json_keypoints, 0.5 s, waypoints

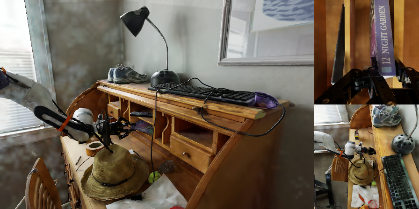R 878 29 179, 86 -52 -3, -2 2 -100, 27. Camera 246 -654 524, 76 61 -22, 63 -78 0
{"arm": {"points": [775.1, 90.7, 182.1, 878.2, 28.1, 202.4, 877.2, 29.0, 155.2]}}

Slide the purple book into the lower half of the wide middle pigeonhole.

{"arm": {"points": [783.2, 96.5, 179.4, 886.6, 34.8, 192.2, 885.9, 35.2, 160.6]}}
